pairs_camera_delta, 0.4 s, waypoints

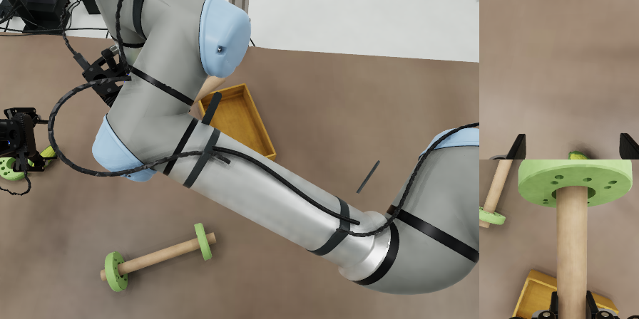R -141 -90 603, -4 39 92, -67 -70 26, 27. L -473 -48 776, 22 -5 97, 13 99 3, 87. Camera 834, 4 -39 -92

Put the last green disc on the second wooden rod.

R: position x=+0 y=+0 z=+0 rotation rx=-0.1 ry=+0.0 rz=+0.0 grip=-19 | L: position x=-142 y=+44 z=+48 rotation rx=-25.7 ry=-13.8 rz=+8.3 grip=+1
